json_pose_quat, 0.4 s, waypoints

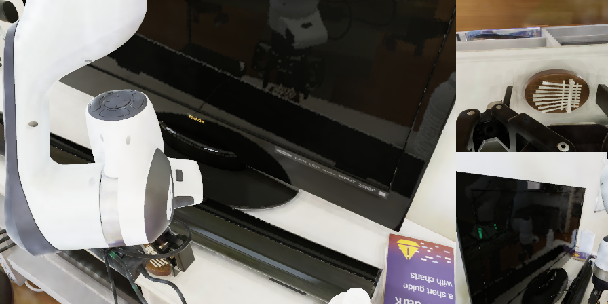R 340 -42 19, 4 -1 -100, -14 99 -1, 88. Camera 91 -446 766, 49 47 -73, 70 -72 0
{"arm": {"position": [0.340, -0.042, 0.019], "rotation": [0.019, -0.071, 0.997, -0.004], "gripper": 0.088}}

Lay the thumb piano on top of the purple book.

{"arm": {"position": [0.342, -0.039, 0.010], "rotation": [0.020, -0.073, 0.997, 0.004], "gripper": 0.047}}
